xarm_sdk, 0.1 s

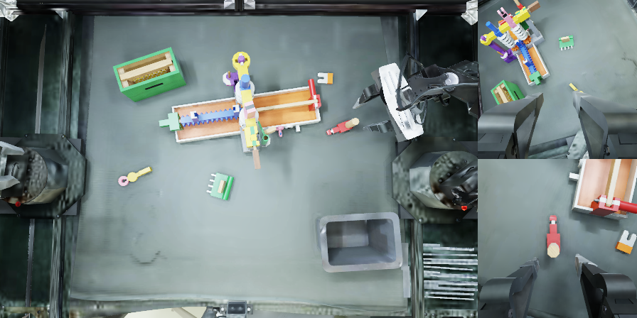R 143 -284 68, -7 26 -96, 94 35 3, 45. L 11 308 320, 0 -68 -73, -92 29 -27, 32. Camera -5 -7 717, 7 1 -100, 1 -100 0
right.set_servo_cartesian([142.8, -283.5, 68.4, 178.5, -15.6, 110.8])
right.set_gripper_position(597)
left.set_servo_cartesian([11.1, 308.5, 320.2, -160.0, -38.9, -120.1])
left.set_gripper_position(424)

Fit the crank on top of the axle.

right.set_servo_cartesian([138.0, -284.2, 57.1, 179.6, -15.3, 110.7])
right.set_gripper_position(602)
left.set_servo_cartesian([11.2, 308.6, 320.2, -160.0, -38.9, -120.1])
left.set_gripper_position(425)
